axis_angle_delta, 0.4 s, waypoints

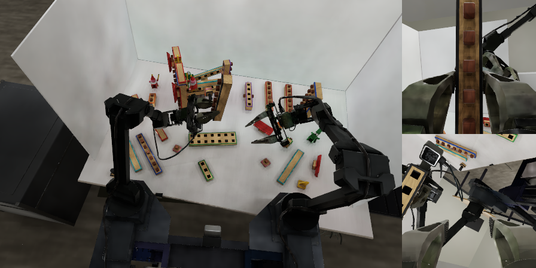R 225 -118 290, -23 88 -42, -77 -43 -47, 54. L 309 9 308, 2 -90 43, -100 -4 -5, 31. Camera -197 31 996, 50 3 -87, 7 -100 1

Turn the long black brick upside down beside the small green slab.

right position: 0.5 2.1 2.3; rotation: 0.83 0.54 -0.08 9.9; gripper: 5.5
left position: -0.8 -0.2 -1.1; rotation: -0.98 0.18 -0.02 3.7; gripper: 0.0
